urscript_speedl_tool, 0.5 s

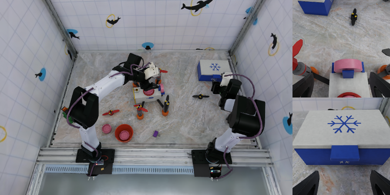R 418 856 589, 4 43 90, 100 0 -5, 61. L 36 775 537, 78 61 15, 15 5 -99, 67. Camera 950, -2 87 49, 100 2 0

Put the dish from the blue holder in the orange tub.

speedl(in_tool([0.000, 0.000, 0.000, 0.00, 0.00, 0.00]), a=5) # right
rq_move(83) # right
speedl(in_tool([-0.006, 0.001, 0.044, 0.00, 0.00, 0.01]), a=5) # left
rq_move(67) # left
